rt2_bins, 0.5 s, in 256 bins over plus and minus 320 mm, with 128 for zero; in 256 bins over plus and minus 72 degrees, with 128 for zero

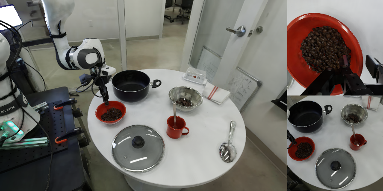R 368 87 59, 0 -29 -96, 0 96 -29, 35. Camera 259 -576 649, 36 68 -64, 90 -44 3

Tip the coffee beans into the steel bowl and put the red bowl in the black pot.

0 128 128 128 128 128 128 254
